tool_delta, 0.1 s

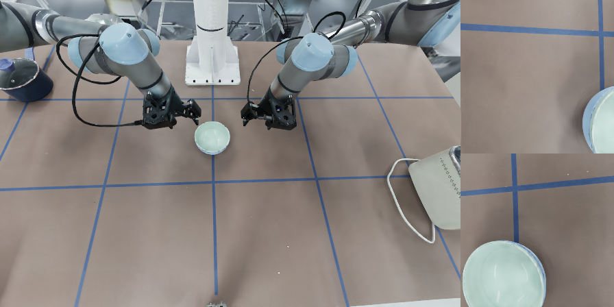R -126 561 362, 25 97 1, -97 25 -4, 88. L 120 573 373, -25 97 -1, -97 -25 -4, 88. Camera 708, 5 91 42, 100 -5 0

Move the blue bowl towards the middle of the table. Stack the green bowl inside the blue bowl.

done
